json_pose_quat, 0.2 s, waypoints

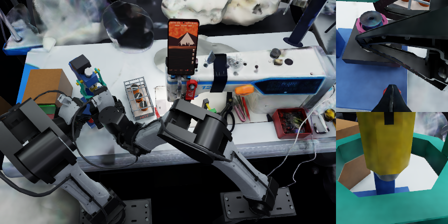R 360 261 79, 84 49 -21, 50 -86 0, 45. L 309 303 53, 55 -60 -58, -73 -68 0, 0. Camera -105 65 826, 47 -4 -88, -8 -100 0
{"right": {"position": [0.360, 0.261, 0.079], "rotation": [0.164, -0.750, -0.203, -0.608], "gripper": 0.045}, "left": {"position": [0.309, 0.303, 0.053], "rotation": [0.185, 0.814, -0.354, 0.421], "gripper": 0.000}}

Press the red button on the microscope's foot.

{"right": {"position": [0.360, 0.261, 0.078], "rotation": [0.164, -0.751, -0.203, -0.607], "gripper": 0.046}, "left": {"position": [0.311, 0.306, 0.040], "rotation": [0.177, 0.812, -0.358, 0.424]}}
